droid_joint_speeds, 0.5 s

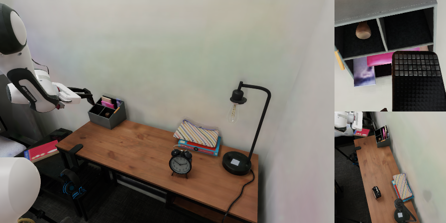R joints 41 31 0 -106 -104 127 9, 652 369 219, 91 -22 -36, 28 95 13, 57. Camera -27 -389 643, 80 32 -51, 37 -93 -1

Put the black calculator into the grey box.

[0.02, 0.06, -0.05, -0.01, -0.22, 0.00, 0.06, 0.80]
